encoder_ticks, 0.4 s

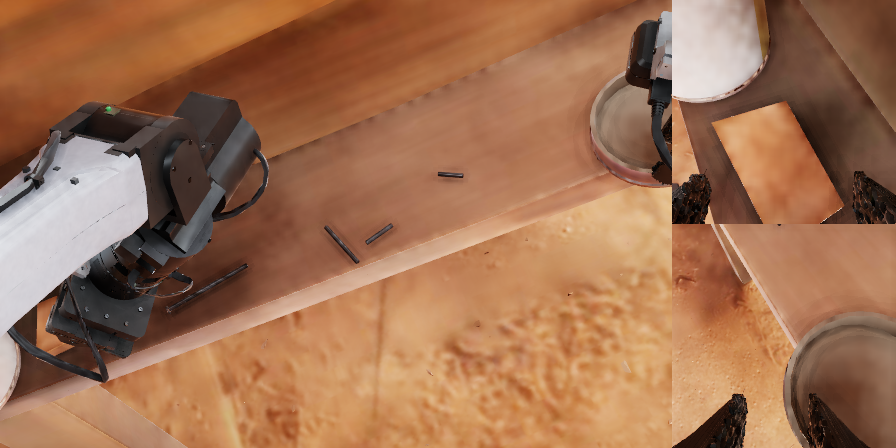R joints 26 111 61 -5 -23 -28, 374 -183 37, 30 58 -76, 88 -48 -2, 32. L joints -34 150 119 -72 -42 -106, 434 290 -5, 24 65 -72, 93 -38 -4, 73. Camera 1 5 710, 51 8 -86, -22 -95 -22
2347,3311,2744,1987,1784,1730,32,1662,3749,3400,1223,1565,839,73

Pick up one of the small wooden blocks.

2361,3373,2758,2061,1806,1761,31,1670,3793,3440,1217,1588,796,72
